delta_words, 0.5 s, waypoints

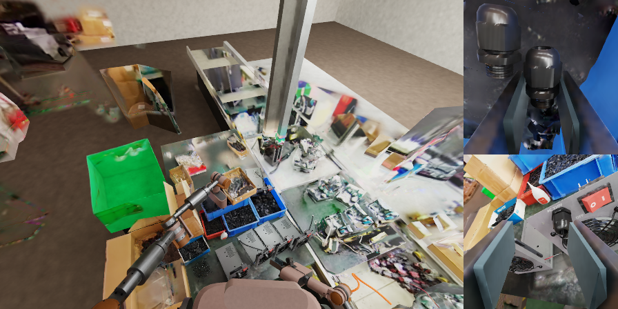R 210 1116 376, -69 41 60, 70 57 42, 35. L -81 1175 712, 1 100 0, 67 -1 -74, 19. Camera 1315, 0 71 70, 100 0 0

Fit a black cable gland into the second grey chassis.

R left 71 up 47 away 75 ccw 1 close 1 L right 21 up 116 near 28 tipaway 13 cw 19 tipleft 1 close 6
